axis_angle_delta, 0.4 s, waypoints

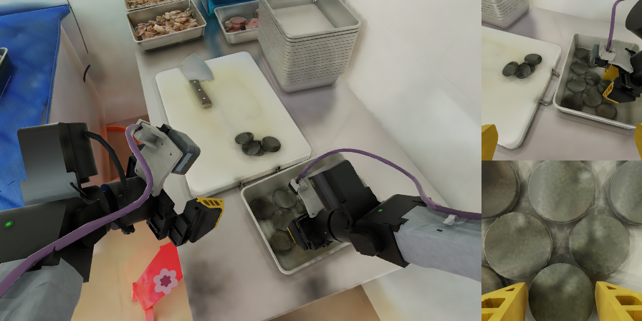R 277 -44 24, 40 25 -88, 53 -85 0, 43. L 254 158 218, 57 -67 -48, -75 -66 2, 93. Camera 27 81 593, 58 3 -81, 3 -100 -1

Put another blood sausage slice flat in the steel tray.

right position: -0.3 -0.3 -0.3; rotation: -0.43 0.80 -0.41 1.4; gripper: 3.8
left rotation: -0.60 0.58 -0.56 0.1
